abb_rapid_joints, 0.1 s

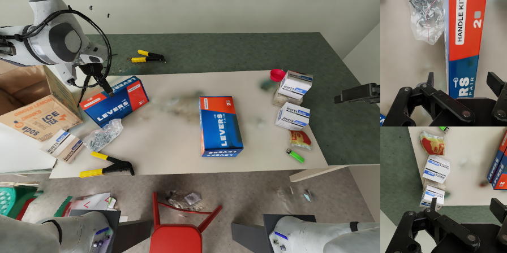R joints 10 -65 -17 -161 -17 124 3, 346 -434 374, 45 -1 -89, -1 100 -1, 88. L joints -13 7 14 -123 -5 129 52, 549 383 180, -3 -4 -100, 76 65 -5, 88. Camera 71 0 702, 50 1 -87, 2 -100 -1
T_ROB_R: MoveAbsJ [9.9,-64.8,-16.7,-160.9,-17.4,123.8,3.4], vmax, fine, tool0;
T_ROB_R: g_MoveTo 88.1;
T_ROB_L: MoveAbsJ [-12.7,7.3,13.6,-123.4,-5.0,129.2,52.3], vmax, fine, tool0;
T_ROB_L: g_MoveTo 88.0;

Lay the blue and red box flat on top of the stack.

T_ROB_R: g_MoveTo 88.0;
T_ROB_L: MoveAbsJ [-13.1,11.0,13.5,-122.0,-5.0,131.0,50.3], vmax, fine, tool0;
T_ROB_L: g_MoveTo 88.3;
